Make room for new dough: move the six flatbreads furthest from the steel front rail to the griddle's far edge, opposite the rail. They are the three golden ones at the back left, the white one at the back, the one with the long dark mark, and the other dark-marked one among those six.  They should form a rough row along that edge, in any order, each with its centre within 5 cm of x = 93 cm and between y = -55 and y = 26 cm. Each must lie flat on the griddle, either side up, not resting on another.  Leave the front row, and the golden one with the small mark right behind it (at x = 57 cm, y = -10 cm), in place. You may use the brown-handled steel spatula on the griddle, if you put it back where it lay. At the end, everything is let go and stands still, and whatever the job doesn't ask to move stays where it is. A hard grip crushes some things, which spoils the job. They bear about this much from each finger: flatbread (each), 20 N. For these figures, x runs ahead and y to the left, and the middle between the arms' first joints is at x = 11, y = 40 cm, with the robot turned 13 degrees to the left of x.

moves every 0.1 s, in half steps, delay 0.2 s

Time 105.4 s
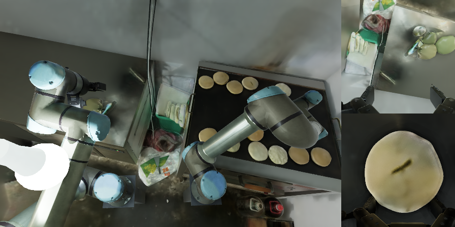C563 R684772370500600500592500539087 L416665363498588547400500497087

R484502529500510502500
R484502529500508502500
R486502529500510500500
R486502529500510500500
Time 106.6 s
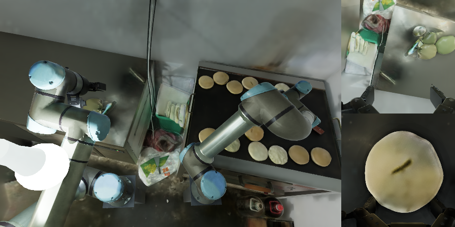C563 R677772387500600500598500521087 L416665363498588547400500497087

R492502534500510500500
R490502531498510500500
R492502532498510500500
R494504532500510502500
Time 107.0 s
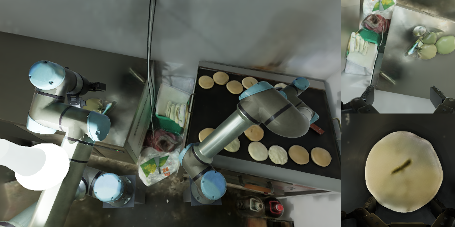C563 R675772393500600500599500514087 L416665363498588547400500497087

R494504532500510500500
R492504532500510500500
R494502532500510500500
R496502528500508500500
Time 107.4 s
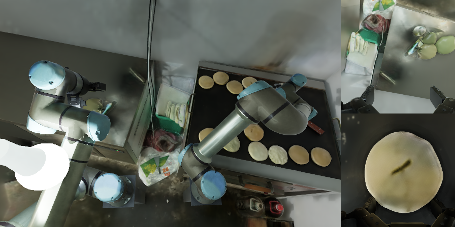C563 R674772398500600500600500508087 L416665363498588547400500497087

R498502526500508502500
R497504524500506500500
R499504522500506500500
R497504518
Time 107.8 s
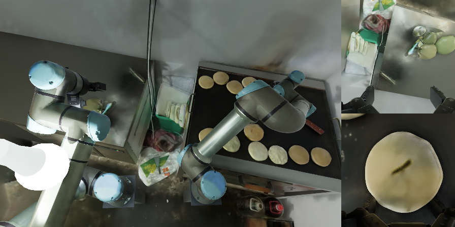C563 R673772403500600500600500502087 L416665363498588547400500497087

R501502514498506502500
R499502514
R499502514500506500500
R499504512
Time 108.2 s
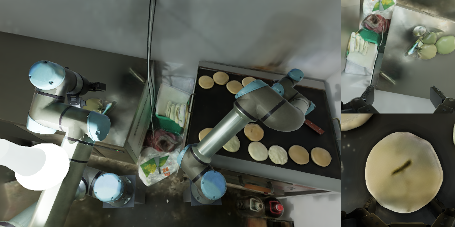C563 R673772406500600500600500499087 L416665363498588547400500497087

R501504512500504500500
R499504512
R499504510500504502500
R498504508
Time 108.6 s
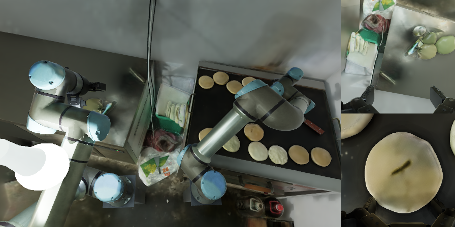C563 R674772409500600500600500496087 L416665363498588547400500497087

R500502508
R500502508500502500500
R500502508
R498504506
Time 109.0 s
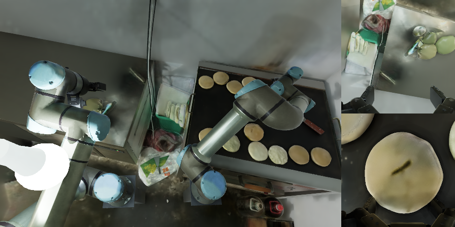C563 R674772410500600500600500495087 L416665363498588547400500497087

R500504506
R500504506498502500500
R500502504
R498502504
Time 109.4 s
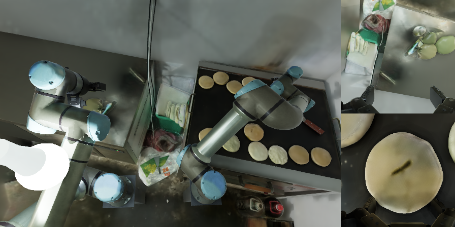C563 R674772411500600500600500494087 L416665363498588547400500497087

R500502504
R500502506500502500500
R500504506
R500504506
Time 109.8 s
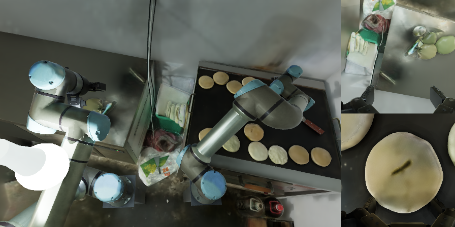C563 R674772412500600500600500493087 L416665363498588547400500497087

R500504506500502500500
R500502504
hold
hold
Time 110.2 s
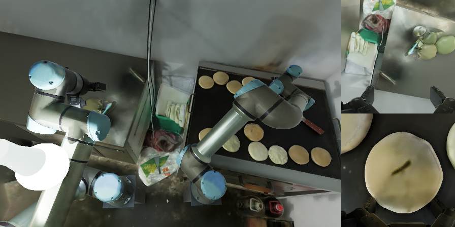C563 R674772413500600500600500492087 L416665363498588547400500497087

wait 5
R502502508500502500500
R501500516500504500500
R503500520500506500500
R503500518
